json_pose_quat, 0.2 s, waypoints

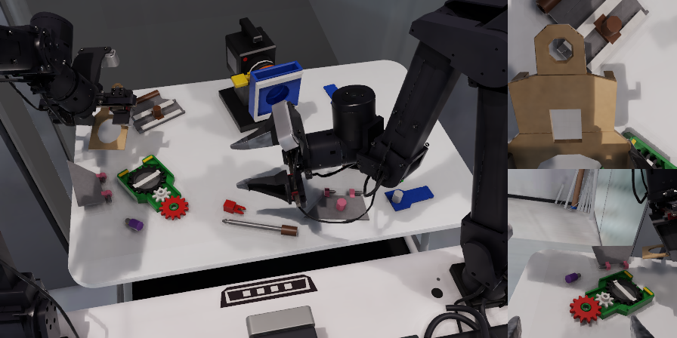R 229 -2 121, 8 99 -15, 99 -6 16, 65. L 407 209 83, 33 -29 -90, -35 -92 17, 69. Camera -271 78 698, 64 -12 -76, -19 -98 0
{"right": {"position": [0.229, -0.002, 0.121], "rotation": [0.402, -0.515, -0.556, -0.514], "gripper": 0.065}, "left": {"position": [0.407, 0.209, 0.083], "rotation": [0.119, 0.960, -0.160, 0.194], "gripper": 0.069}}

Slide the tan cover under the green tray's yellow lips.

{"right": {"position": [0.229, -0.001, 0.122], "rotation": [0.403, -0.516, -0.554, -0.515], "gripper": 0.066}, "left": {"position": [0.389, 0.189, 0.094], "rotation": [0.161, 0.927, -0.242, 0.237], "gripper": 0.058}}
